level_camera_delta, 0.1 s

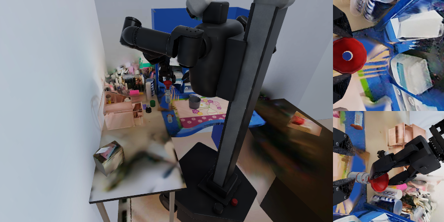R 123 594 1213, -81 58 -13, -16 0 99, 41. L 10 627 1237, 10 87 49, 98 0 -20, 66. Camera 795, 0 58 81, 100 0 0

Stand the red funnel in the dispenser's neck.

R500500500500500500501 L501507500500500500459
